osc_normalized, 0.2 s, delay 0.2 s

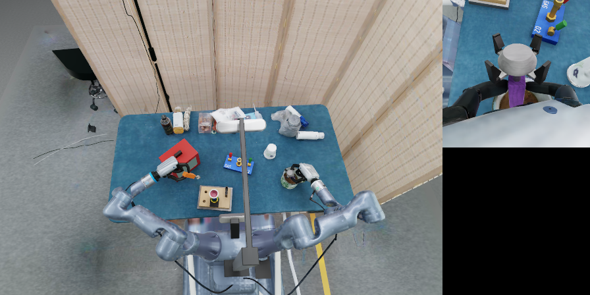R 340 -325 149, 9 70 -71, 99 -2 10, 19, tips 0 96 114, -14 115 144, -20 78 91, -37 79 82, -54 81 72. L 323 208 270, -35 -85 -39, 70 -52 49, 19, tips -1 97 117, 18 115 148, 19 79 82, 36 83 73, 54 83 67. Camera -119 46 1397, 46 -1 -89, -4 -100 -2

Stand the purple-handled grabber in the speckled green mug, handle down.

[0.005, -0.005, -0.060, 0.000, 0.000, 0.000, 1.00, 0.000, 0.000, 0.000, 0.000, 0.000, 0.000, 0.000, 0.000, 0.000, 0.000, 0.000, 0.000, 0.000, 0.000, 0.000, 0.000, 0.000, 0.000, 0.000, 0.000, 0.000, 1.00, 0.000, 0.000, 0.000, 0.000, 0.000, 0.000, 0.000, 0.000, 0.000, 0.000, 0.000, 0.000, 0.000, 0.000, 0.000]
